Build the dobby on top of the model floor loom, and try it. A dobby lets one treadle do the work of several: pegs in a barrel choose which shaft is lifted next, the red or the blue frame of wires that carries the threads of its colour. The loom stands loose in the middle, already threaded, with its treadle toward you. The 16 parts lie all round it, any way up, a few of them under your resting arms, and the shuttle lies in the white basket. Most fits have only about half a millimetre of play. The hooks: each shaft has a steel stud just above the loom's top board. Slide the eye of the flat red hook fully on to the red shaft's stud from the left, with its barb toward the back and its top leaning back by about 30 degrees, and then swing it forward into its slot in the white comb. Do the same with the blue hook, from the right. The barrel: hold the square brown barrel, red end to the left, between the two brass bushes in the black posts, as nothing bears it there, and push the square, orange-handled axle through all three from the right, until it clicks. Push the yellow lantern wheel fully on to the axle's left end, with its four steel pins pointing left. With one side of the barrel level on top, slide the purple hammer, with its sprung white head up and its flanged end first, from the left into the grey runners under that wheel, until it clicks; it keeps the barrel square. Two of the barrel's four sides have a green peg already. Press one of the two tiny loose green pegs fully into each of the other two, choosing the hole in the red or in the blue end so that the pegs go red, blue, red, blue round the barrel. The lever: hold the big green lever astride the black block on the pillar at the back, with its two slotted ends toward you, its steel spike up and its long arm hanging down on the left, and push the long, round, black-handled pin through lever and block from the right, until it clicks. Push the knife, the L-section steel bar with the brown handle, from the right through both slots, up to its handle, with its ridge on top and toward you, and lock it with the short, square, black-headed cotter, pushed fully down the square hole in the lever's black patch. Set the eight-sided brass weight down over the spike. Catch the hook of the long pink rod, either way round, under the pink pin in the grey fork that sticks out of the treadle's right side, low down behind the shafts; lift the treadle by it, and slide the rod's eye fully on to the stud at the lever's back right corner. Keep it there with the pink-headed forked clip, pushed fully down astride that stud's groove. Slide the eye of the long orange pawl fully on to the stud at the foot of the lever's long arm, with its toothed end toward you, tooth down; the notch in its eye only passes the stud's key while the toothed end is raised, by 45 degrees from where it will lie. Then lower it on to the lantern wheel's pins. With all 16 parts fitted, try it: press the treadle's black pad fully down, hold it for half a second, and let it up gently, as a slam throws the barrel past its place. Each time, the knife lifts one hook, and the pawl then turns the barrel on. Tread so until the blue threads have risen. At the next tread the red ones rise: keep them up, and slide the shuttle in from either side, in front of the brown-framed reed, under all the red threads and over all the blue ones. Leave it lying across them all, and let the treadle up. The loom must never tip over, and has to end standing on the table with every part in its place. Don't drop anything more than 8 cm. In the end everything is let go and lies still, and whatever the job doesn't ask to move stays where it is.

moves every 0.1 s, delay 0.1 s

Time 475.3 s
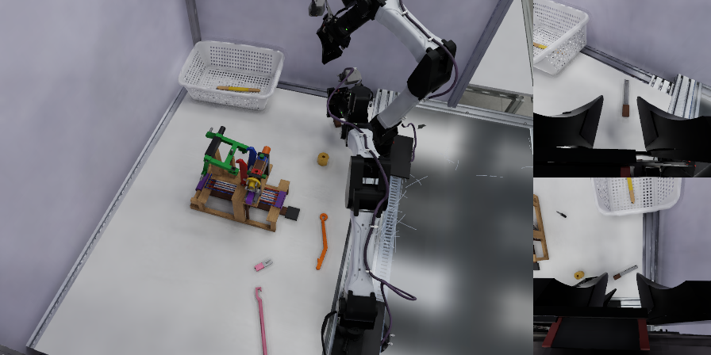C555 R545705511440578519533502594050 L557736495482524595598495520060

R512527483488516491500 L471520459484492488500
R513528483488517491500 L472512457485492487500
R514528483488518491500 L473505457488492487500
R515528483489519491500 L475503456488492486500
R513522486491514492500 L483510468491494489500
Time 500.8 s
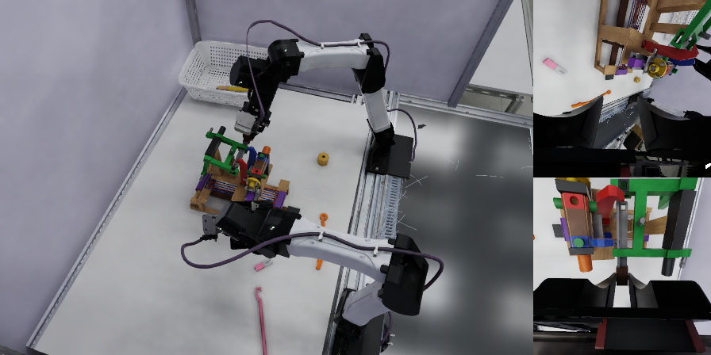C555 R485714432465584459407475529020 L496720374482570569498430571060

R499501497
R499500497
R499500497
R499500497
R499500498
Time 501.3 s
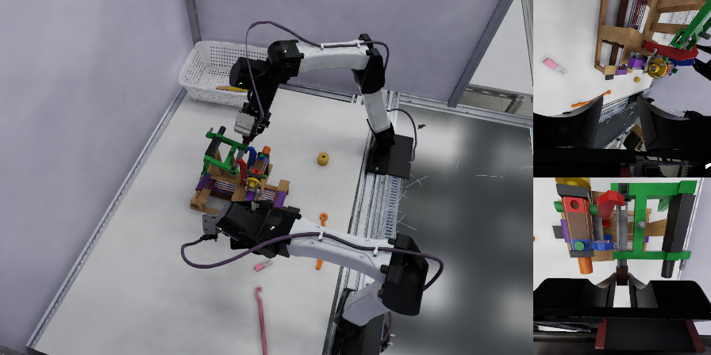C555 R485714431465584459407475529020 L496720374482570569498430571060

R499500498
R499500498
hold
R500500498
R499500498
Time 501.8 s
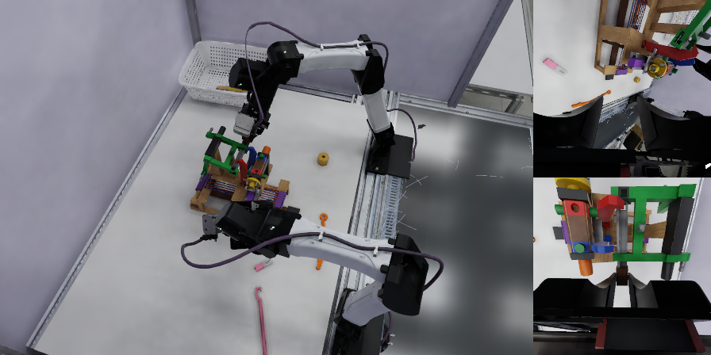C555 R484714430465584459407475529020 L496720374482570569498430571060

R499500498
R499500497
R500500498
R500500498
R500501498
R499500498
